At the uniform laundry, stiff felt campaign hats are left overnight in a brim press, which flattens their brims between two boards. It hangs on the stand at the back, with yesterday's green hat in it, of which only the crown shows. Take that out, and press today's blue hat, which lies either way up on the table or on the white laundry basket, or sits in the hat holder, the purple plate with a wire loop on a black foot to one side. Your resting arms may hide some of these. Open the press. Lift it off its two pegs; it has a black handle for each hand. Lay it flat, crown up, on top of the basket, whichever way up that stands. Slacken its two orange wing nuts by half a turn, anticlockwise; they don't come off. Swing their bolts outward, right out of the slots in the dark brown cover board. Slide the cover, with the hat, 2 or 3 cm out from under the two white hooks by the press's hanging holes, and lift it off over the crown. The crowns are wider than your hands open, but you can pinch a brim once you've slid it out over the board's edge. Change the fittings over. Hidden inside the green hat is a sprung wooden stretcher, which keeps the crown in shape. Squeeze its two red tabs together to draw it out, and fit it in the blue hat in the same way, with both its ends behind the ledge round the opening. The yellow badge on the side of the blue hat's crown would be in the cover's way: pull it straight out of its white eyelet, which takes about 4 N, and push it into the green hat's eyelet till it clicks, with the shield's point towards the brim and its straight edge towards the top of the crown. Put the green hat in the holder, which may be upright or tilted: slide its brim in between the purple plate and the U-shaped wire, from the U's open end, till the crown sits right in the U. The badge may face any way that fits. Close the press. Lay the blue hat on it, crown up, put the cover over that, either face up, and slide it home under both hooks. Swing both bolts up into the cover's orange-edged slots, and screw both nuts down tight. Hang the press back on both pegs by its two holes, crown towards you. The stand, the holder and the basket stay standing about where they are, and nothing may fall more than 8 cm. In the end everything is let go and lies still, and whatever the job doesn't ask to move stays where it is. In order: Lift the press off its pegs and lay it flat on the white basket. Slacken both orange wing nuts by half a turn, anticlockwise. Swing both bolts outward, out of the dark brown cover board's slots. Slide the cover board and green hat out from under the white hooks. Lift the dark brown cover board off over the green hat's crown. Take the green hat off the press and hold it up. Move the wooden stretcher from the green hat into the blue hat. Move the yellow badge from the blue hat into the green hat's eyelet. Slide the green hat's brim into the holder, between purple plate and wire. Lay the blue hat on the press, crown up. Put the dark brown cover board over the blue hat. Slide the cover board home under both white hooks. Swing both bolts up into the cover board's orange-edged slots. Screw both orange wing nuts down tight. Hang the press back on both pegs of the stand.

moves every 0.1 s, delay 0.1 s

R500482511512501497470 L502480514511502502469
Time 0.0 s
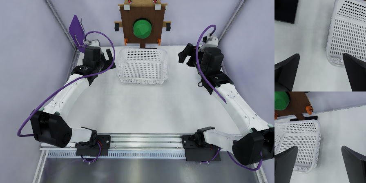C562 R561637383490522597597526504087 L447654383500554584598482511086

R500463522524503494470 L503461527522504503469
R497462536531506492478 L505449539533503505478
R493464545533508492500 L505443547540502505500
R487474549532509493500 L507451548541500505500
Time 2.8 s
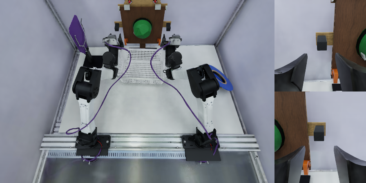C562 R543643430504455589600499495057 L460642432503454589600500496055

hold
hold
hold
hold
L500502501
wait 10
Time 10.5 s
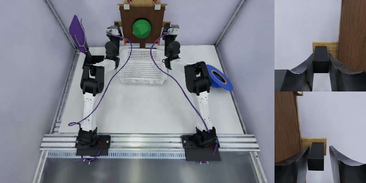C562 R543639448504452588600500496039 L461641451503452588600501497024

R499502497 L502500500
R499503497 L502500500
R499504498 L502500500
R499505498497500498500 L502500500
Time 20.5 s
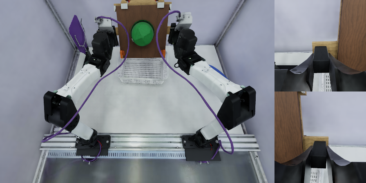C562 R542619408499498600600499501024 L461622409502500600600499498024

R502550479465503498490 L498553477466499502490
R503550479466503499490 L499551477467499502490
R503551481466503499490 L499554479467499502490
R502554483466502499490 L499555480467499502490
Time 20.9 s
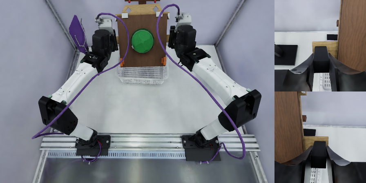C562 R542626402498523597600499502024 L461628402502524597600499498024

R502558487466502499490 L499559484466499502490
R501565492465502499490 L499565487465499503490
R500572497463502498490 L501573492463499503490
R501578498461502497490 L503580494461500502490
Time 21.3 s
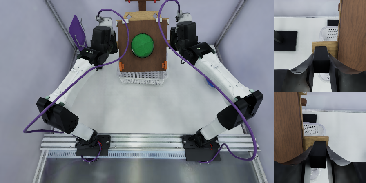C562 R542629398496541591600501504025 L460631396501541591600499499024

R501580498460502497490 L503581495460500502490
R503579497461503497490 L503579494460500502490
R504575498462503497490 L503575495462500502490
R504573498463503497490 L502572495463500502490
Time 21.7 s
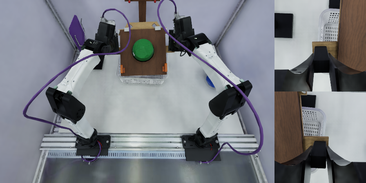C562 R543641400495561579600502504025 L461642398500562579600500500024

R503570499467503497490 L501570496466500501490
R503569498470504497490 L501569497469500501490
R503567495473504497490 L501568494473500501490
R503564493476504496490 L501565492476500501490
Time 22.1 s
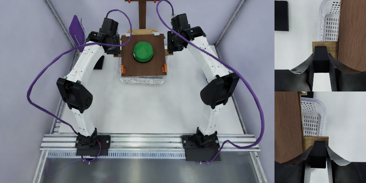C562 R543650404495574567600503504025 L461650401499574567600500501024

R503561492478504496490 L501562491478500501490
R503558492480504497490 L501560491479500501490
R503552492481504496490 L501555491480500500490
R502550492483504497490 L501553491482500500490
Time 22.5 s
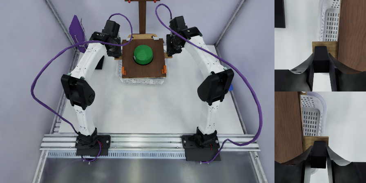C562 R543658405495579561600503504025 L462657402499579562600500501024

R502548492484504497490 L500551491483500500490
R502545491485504497490 L500547490484500501490
R502547491486504497490 L500549490484500501490
R502550491486504497490 L500552490484500501490
R502551491486504497490 L501553490484500501490
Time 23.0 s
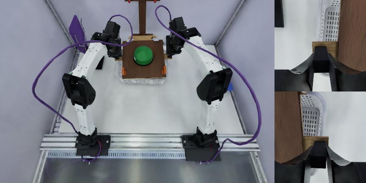C562 R543660406494580560600504504025 L461659403499580560600501501024

R504550489485505496490 L502554489484500500490
R506547488485505495490 L502554488484500499490
R506546488486505495490 L502553488485500499490
R506545487486504495490 L502551487485500500490
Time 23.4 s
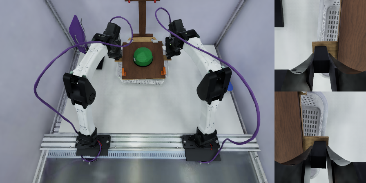C562 R543663406494581559600505504025 L461662403498581559600501501024

R504542488486504495490 L501547487485500500490
R504538488487504495490 L500542487485500500490
R504536488487504495490 L501541487486500500490
R504536488487504495490 L501541487486500500490
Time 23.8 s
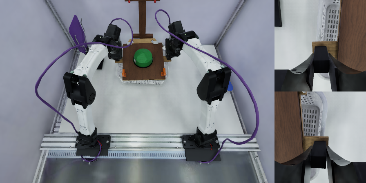C562 R543665405494581558600504504025 L461664403499581559600501501024

R504536488487504495490 L501540487486500500490
R504534489487504496490 L499537487486500501490
R502529491489503497490 L498529488489499502490
R501518493493503498490 L497515489492499502490
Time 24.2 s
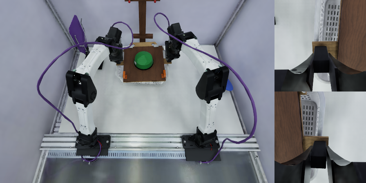C562 R544671404497585552600502502024 L462672402500585552600499500024

R501505496497502499490 L497503491496499502490
R501502496 L497501492497499502490
R501502496 L497501492497499502490
R501502497 L497501492497499502490
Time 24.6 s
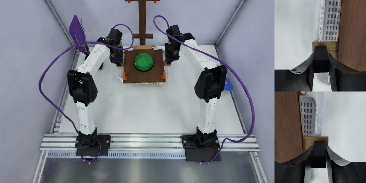C562 R544673403498587550600502501024 L462674401500586550600500500024

R501501498 L497501494
R501501499 L497501494
R501501498 L497501494
R501501499 L497501494
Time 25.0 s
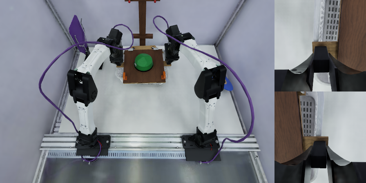C562 R544674403499587549600501501024 L462674401500587550600500500024

L498501495
L498500496
L499500496
L499500497
L499500497
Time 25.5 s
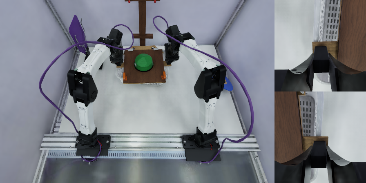C562 R544674403500587549600500500024 L462674401500587549600500501024

L499500498
hold
hold
R500501500500500500533 L499500499500500500533
R500501500500500500533 L499500499500501500533
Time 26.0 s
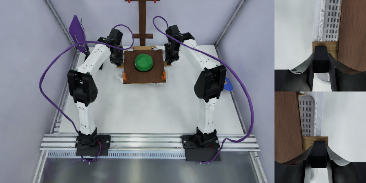C562 R544674402500587548600500500025 L462674400499587549600500501024

R500501500500500500531 L499500500500501500530
R502501500 L500496511505501499500
R503501501 L501495515507500498500
R502501501 L501495515507500499500
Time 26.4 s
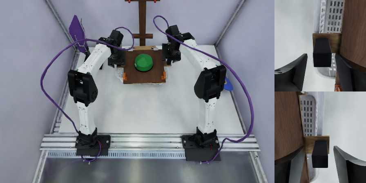C562 R544674402499588548600502499056 L462675396498590543600502501056

R502501501 L501495514507500499500
R502501500 L500496511505500499500
R502501499 L499497507503500500500
R502493488499499499500 L499489495
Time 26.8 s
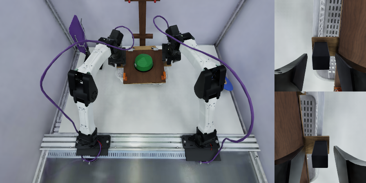C562 R544674402499588548600502499056 L462675398499589546600501501055

R503484477 L499481483501499500500
R497473464499501500500 L505469470502499499500
R491460452 L509458462502498498500
R480450445503502501500 L523456454502500498500
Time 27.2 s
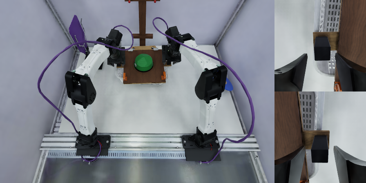C562 R543673398499589546600501500056 L462670395500588548600500500055

R471451440504501500500 L532460450501501498500
R480470439498503498500 L524481448494500501500
R492489442492505496500 L513498448489498504500
R506503456490507495500 L499510459487496506500
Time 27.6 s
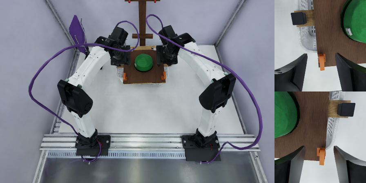C562 R531659382494587550600504505056 L474656382507585552600495495055

R512508466490507494500 L492514468488495507500
R514503478495506495500 L490511479491495506500
R512498486498505497500 L492507485494496504500
R510497489499504497500 L494504489496497504500
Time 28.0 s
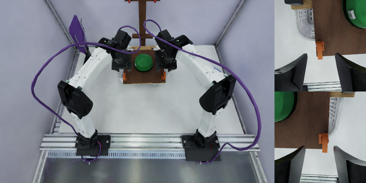C562 R531661374498591542600501502056 L474658375504589545600497497055

R510495491500503498500 L495503491497498503500
R510494492501503498500 L495502491497498503500
R510494493501503498500 L495502492498498503500
R508494494501502498500 L495502493498498503500
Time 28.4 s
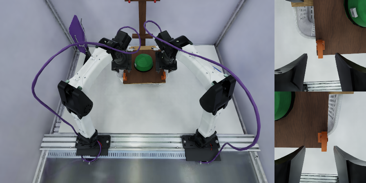C562 R532661373499591541600501501056 L473659374503590544600498498055

R506495496 L496501495499499502500
R503500498 L497500498
R501502499
R500503500
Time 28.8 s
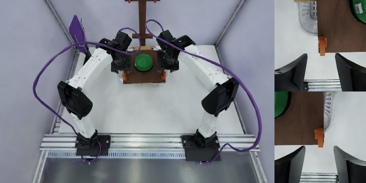C562 R533659372501590543600499499056 L472659372500591542600500499055

R499502500
R499502501
R499502501
R499502501
R499502501
R499502501
R499502501
R499502501
R499502501
hold
R499502501
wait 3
R498504504503500501480 L501505496493500501480
R497506508507500502480 L501511492486500501480
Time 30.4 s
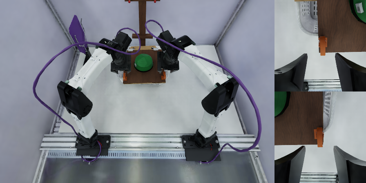C562 R534659372501591542600499499054 L472659372500591542600500499053

R498509507506499502485 L502514493482500501486
R498504506507499502500 L504520495479500501500
R499497506506499503500 L502525496479500501500
R500497504504499503500 L501526495480500501500
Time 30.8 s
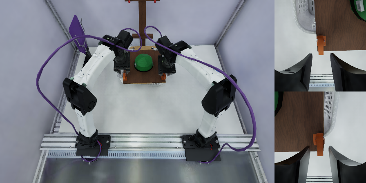C562 R533668372502591541600498499037 L473661372500595532600501499036

R501498503501499502500 L500524496483500500500
R502501503499499502500 L500521498486500500500
R502499503 L500515498489500500500
R501498502 L500510498492500500500
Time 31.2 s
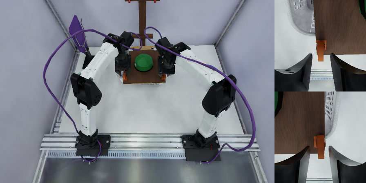C562 R533669372501591541600499499037 L473667372499598520600501500036

R501498502 L500507497494501500500
R501498502 L500505497495501500500
R501498502 L500505498495501500500
R502498502 L500505498496501500500
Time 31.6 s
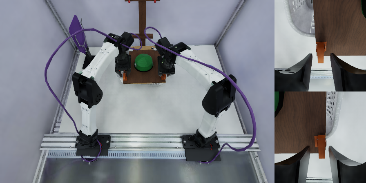C562 R533669372501591541600499500037 L473668372499598518600501500036

R502498503 L500505498496501500500
R502498503 L499505498497500500500
R501498502 L500503499
R499498502
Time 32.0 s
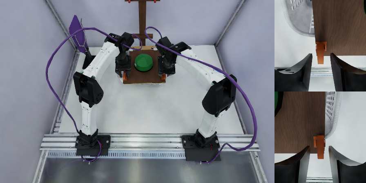C562 R533669372500592540600500500037 L473669372499599514600501500036

R499498501
R499498501
R499498501
R499498501
R499498501
R499498501
R499498501
R499498501
R499498501
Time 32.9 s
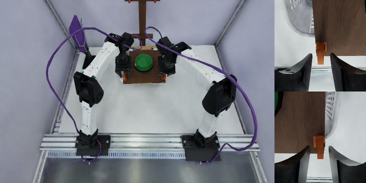C562 R533669372500592540600500501037 L473670372499599514600501500036

hold
hold
R500500500500501499472 L500499500500500500472
R500501500500501499472 L500499500500500500472
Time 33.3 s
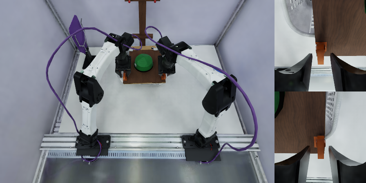C562 R533669373499591541600500501032 L473669372499599514600501500032

R501501500500501499481 L500500500500500500480
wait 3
R499501500499498500500 L501500500500498500505
R498501501499496500500 L501500500500497500500
R496501500499482500500 L500500500500483500500
R494501499500468500500 L500500500500470499500
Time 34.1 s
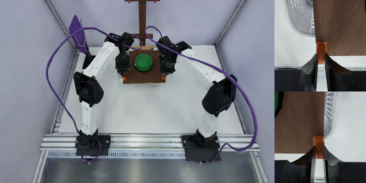C562 R533668373500591541600499501012 L473669372498599514600502501012

R492501497500450500500 L499500499501453499500
R492501496500438500500 L499500499501442499500
R493501493501431500500 L499499499501436499500
R494501491501428501500 L499499499502434499500
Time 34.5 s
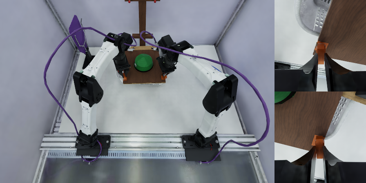C562 R533668373486592536592499539012 L473669372493599512593502538012

R495501489501427501500 L498499498502436499500
R497501487500427501500 L498499499502437499500
R498501486499427500500 L498500499502449499500
R499502484498428500500 L498499499502460500500
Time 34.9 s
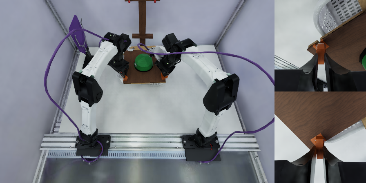C562 R532668372467592521551499586012 L472669371487599506558502582012

R500501484497431501500 L498500499502476500500
R500501485497433501500 L499500499502487500500
R499500490498447502500 L498500500502493501500
R498500494499460502500 L498500499502496501500
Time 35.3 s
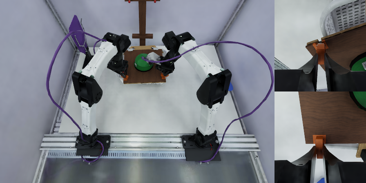C562 R532668372463593498493500600012 L472669371486599504537501593012

R497501493499475503500 L498500499501497501500
R497501493498485503500 L497500499501497501500
R497500494498491503500 L497500499
R497500494497494503500 L497500499
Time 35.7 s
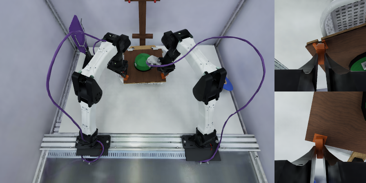C562 R532668372465593490470499595012 L472669371487599504535501594012

R497500494497495503500 L497500499
R497501494497496503500 L497500499
R497500494497497503500 L497500499
R497500494497498503500 L498500499
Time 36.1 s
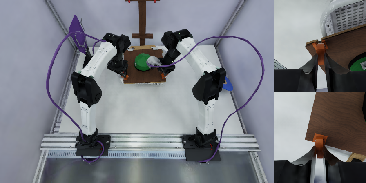C562 R532668372465593488467499594012 L472669371487599505534500594012

R497501495497499502500 L498500499
R496501495498500502500 L498500499
R496501496 L497500499
R498501497 L498500500
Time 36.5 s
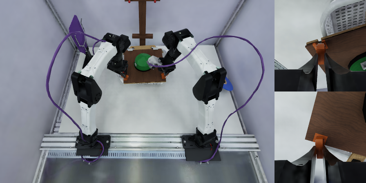C562 R532668372463592487466499594012 L472669371487599505534500594012

R498501497 L498500500
R499501496
R499501496 L498500501
R499501496
R499501496
R499501497499500500540 L499500501501501501540
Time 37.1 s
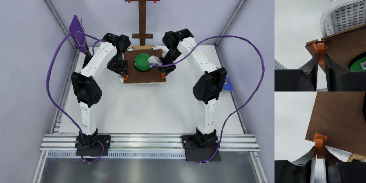C562 R532668372463592487466499594012 L472669371487599505534500594012

R499501497499500500540 L499500501501501501540
R501500499500500499540 L501500500500501500540
R503498501501500497515 L504499498499501497515
R504498502502500497511 L505499498499500497510
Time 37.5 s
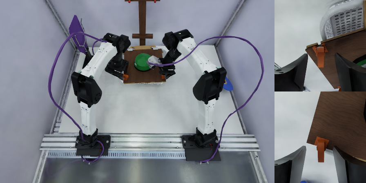C562 R531668370460590485466501594057 L471669372483598506534500594057

R504499502502500497500 L505499498499500497500
R504499503502500497500 L505499498499500497500
R504498503502500497500 L505499498499500497500
R503498503 L504499498
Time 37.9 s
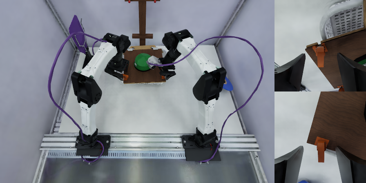C562 R531668370461591485466501594064 L471669372484598506534500594063

R501498505502502499500 L503499499499502498500
R500498506502505499500 L501499499500504499500
R499499508502520499500 L500498501500520501500
R498499511502535499500 L499498503501534503500
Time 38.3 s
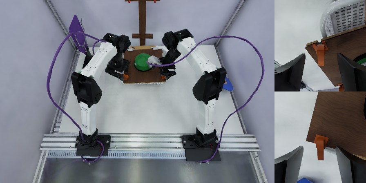C562 R532668371463592487469501595064 L472669371486599505536500593063

R499499509501552498500 L500498505503552505500
R500493508502565498500 L502497509505564506500
R501489507503572497500 L504497511507572506500
R501488508503575497500 L503497510509575506500
